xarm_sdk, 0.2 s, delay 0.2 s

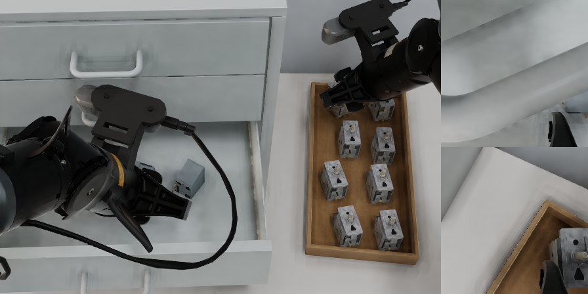R 624 -196 61, 48 26 -84, 46 -89 -2, 41. L 411 83 133, 45 -15 -88, -34 -94 -2, 32. Camera -1 -3 765, 60 -1 -80, -1 -100 1
right.set_servo_cartesian([623.6, -195.6, 61.0, -178.8, -32.9, 26.6])
right.set_gripper_position(351)
left.set_servo_cartesian([410.8, 82.9, 132.9, -179.0, -28.6, -20.6])
left.set_gripper_position(273)

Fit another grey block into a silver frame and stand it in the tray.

right.set_servo_cartesian([627.2, -191.5, 49.5, -179.3, -32.6, 26.9])
right.set_gripper_position(354)
left.set_servo_cartesian([420.1, 82.3, 125.5, -179.4, -28.7, -20.7])
left.set_gripper_position(280)
